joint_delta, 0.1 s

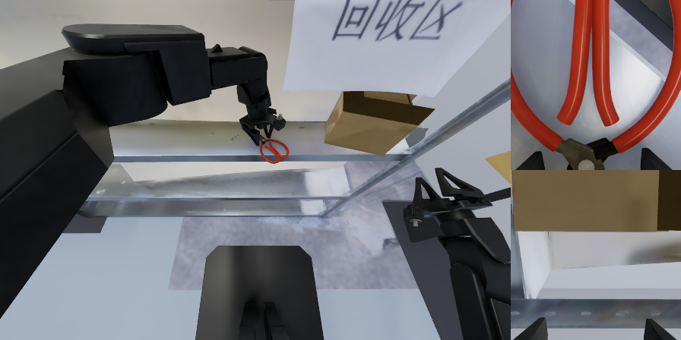R joints 31 20 -31 -110 59 -2 -22, 406 -423 76, 100 4 3, -3 1 100, 51. L joints 78 -5 -95 53 0 -78 12, 586 -2 13, -23 -20 -95, -66 75 0, 49. Torso joints 60. Base. Camera 219 24 436, 50 0 -87, 0 -100 0

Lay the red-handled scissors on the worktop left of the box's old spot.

R500500500500500500500499 L516508451493530530498500 B500500502
